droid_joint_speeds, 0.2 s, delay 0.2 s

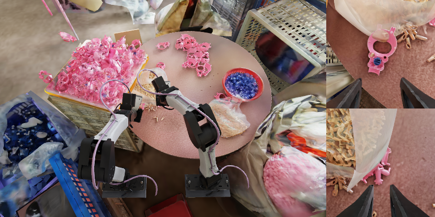R joints 28 115 83 -34 11 23, 426 -5 78, 44 2 -90, 5 -100 0, 21. L joints -8 85 47 -22 -3 9, 347 162 87, 50 -1 -86, -24 -96 -13, 50. Camera -101 -11 975, 47 2 -88, -1 -100 -2

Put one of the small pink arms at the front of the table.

[0.00, 0.05, -0.06, 0.11, 0.00, 0.00, 0.78, 0.02, 0.07, -0.08, 0.16, 0.01, 0.08, 0.44]
